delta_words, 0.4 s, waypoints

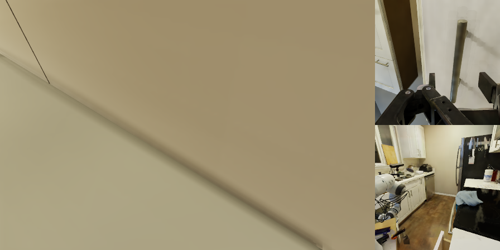R 296 1269 1492, 26 -40 88, 25 91 34, 60. Camera 1119, 0 66 75, 100 0 0

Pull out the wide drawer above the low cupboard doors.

R down 1 away 3 tipaway 1 tipright 1 close 1
